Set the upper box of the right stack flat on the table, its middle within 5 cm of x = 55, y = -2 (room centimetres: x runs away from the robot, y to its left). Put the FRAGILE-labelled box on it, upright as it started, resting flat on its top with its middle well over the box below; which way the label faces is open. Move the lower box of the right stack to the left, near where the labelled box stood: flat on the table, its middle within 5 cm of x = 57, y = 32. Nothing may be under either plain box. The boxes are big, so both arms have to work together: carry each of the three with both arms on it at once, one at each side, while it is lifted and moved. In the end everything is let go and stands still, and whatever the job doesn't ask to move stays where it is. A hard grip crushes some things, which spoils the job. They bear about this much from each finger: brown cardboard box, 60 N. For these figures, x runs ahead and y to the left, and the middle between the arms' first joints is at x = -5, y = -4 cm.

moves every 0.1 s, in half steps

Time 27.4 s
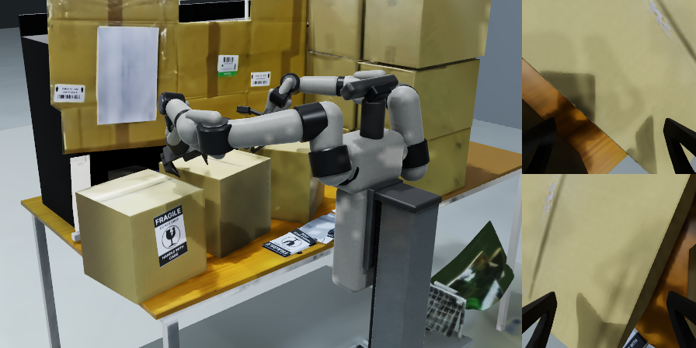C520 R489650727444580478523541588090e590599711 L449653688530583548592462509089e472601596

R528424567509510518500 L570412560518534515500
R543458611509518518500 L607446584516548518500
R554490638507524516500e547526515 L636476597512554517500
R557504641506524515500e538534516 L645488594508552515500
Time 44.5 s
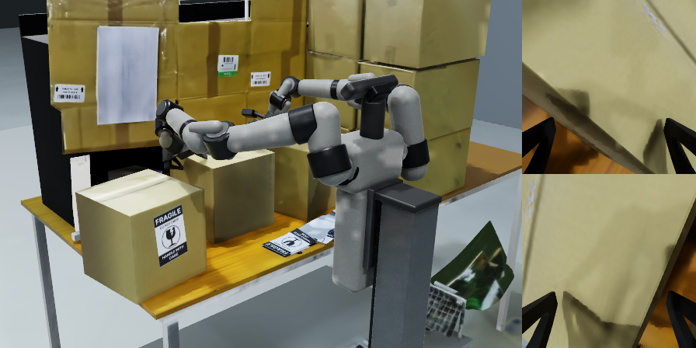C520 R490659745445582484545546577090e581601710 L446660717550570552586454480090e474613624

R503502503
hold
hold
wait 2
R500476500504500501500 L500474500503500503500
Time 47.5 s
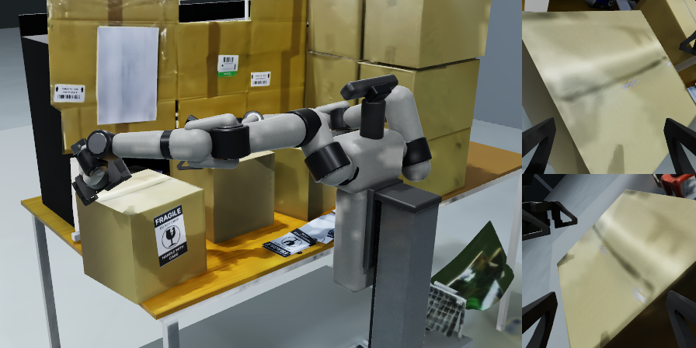C520 R440643669421529447473561574090e563622707 L402643623513554583584450520090e481596567

R497484487
R499488492
R499492492
R499496494
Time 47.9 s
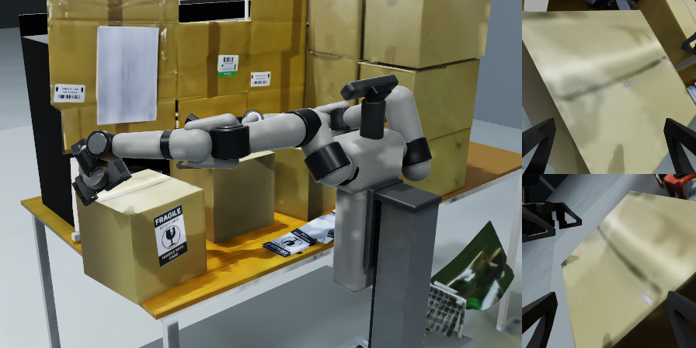C520 R440642668421528446472562574090e563622706 L402644623513554583584450520090e481596567

hold
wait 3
R497522500 L499522502
R497542500501498498500 L499546502
R498556499 L500562500501500496500
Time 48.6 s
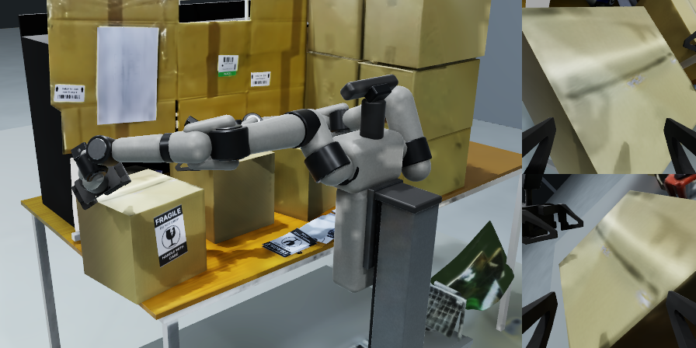C520 R439645668421528446471561574090e562624706 L401648622513554583585451520090e480597567

R500562497 L503564500
R495552491501496498500 L508548509501502496500
R490542484 L511538515
R488530480e485524487 L513528519500502497500
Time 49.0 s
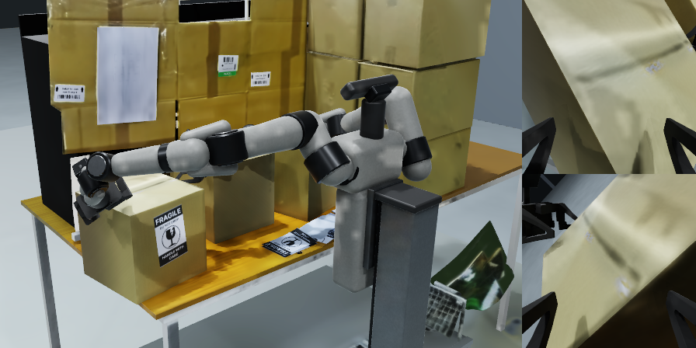C520 R438654667422529445471561574090e560627705 L402657623514555583584449519090e479600568

R489530475499496502500e485524487 L515524523
R486522476 L520514529
R482508475 L523508532
R488500474 L516500521
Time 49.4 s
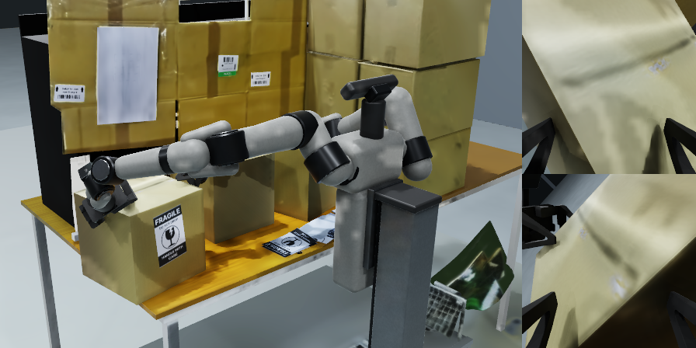C520 R435658665421529445471561574090e558630703 L404660625513556582584449521090e479600567

R495500481 L513496516
R500500482 L512496517504506495500
R500500482 L512496517504506495500
R501498480 L512496517504504498500
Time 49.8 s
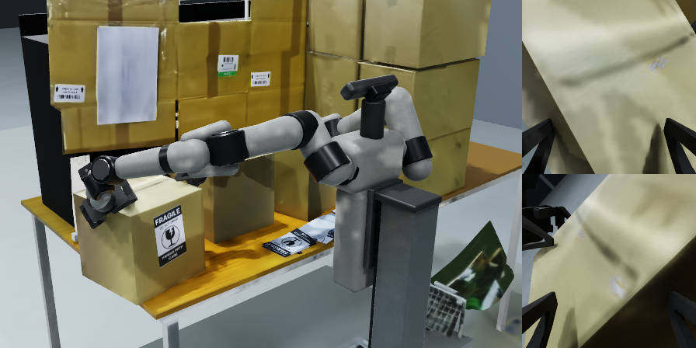C520 R435658665421529446471561574090e557630702 L405660625514556582583449521090e479600567

R501498480 L510496519
R501498483 L510496519504504498500
R501498483 L510496516504504498500
R501498483 L510496516504504498500
R500498482 L510496516504504498500
R501498483 L510496516504504498500
R500498482 L510496516504504498500
R501498483 L510496516504504498500
R501486483 L509482518504506498500
